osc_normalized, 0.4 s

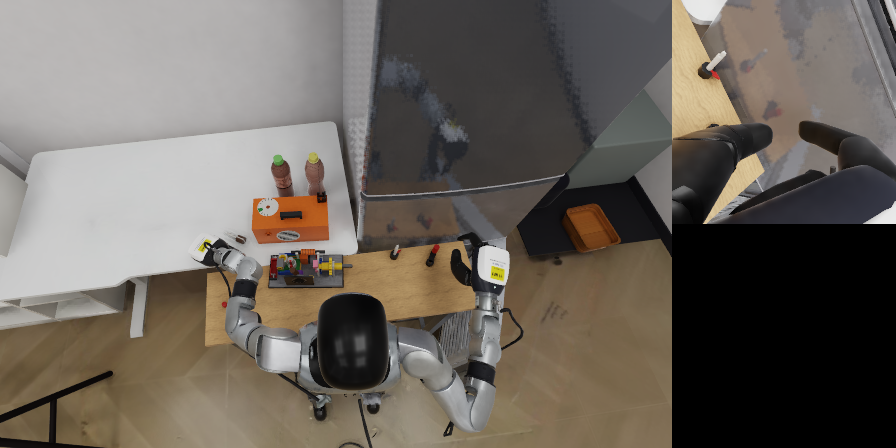R 283 -313 221, 77 38 -52, 64 -35 69, 23, tips -19 104 186, -19 140 195, -18 101 111, -37 101 107, -57 105 101. L 373 386 36, 38 -10 -92, 42 90 7, 65, tips 10 83 196, 11 163 200, 12 102 112, 31 108 109, 50 113 101. Camera -112 24 1120, 46 -1 -89, -3 -100 -1

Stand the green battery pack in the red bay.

[0.000, 0.000, 0.000, 0.000, 0.000, 0.000, 0.46, 0.000, 0.000, 0.000, 0.000, 0.000, 0.000, 0.000, 0.000, 0.000, 0.000, 0.000, 0.000, 0.000, 0.000, 0.000, -0.006, 0.001, 0.001, 0.000, 0.000, 0.000, -0.41, 0.000, 0.000, 0.000, 0.000, 0.000, 0.000, 0.000, 0.000, 0.000, 0.000, 0.000, 0.000, 0.000, 0.000, 0.000]
